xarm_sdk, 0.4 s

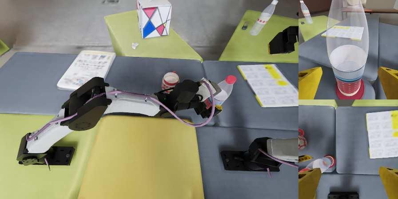R 277 -444 318, 45 1 -89, 1 -100 0, 94. L 229 -273 123, 32 -92 -22, -95 -32 0, 93. Camera -79 -18 573, 54 2 -84, 3 -100 -1
right.set_servo_cartesian([276.9, -443.9, 318.4, -179.8, -26.9, 0.5])
right.set_gripper_position(850)
left.set_servo_cartesian([228.6, -272.9, 122.6, -179.5, -77.2, -71.5])
left.set_gripper_position(839)

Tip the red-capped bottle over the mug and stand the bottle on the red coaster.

right.set_servo_cartesian([277.0, -443.9, 318.5, -179.8, -26.9, 0.5])
left.set_servo_cartesian([217.4, -240.3, 219.9, -178.7, -83.0, -72.3])
left.set_gripper_position(845)
